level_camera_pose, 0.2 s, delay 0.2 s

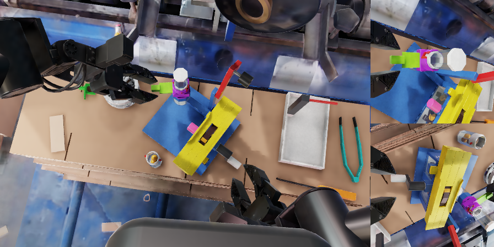R 132 726 64, -12 74 66, 52 -52 68, 37. L -85 753 283, 64 77 3, 5 0 -100, 36. Camera 773, 0 97 25, 100 0 0
R533682266488574566552448568037 L479688321564577503505500400036

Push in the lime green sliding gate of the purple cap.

R533682266488574566552448568038 L478688321564577502504500400009
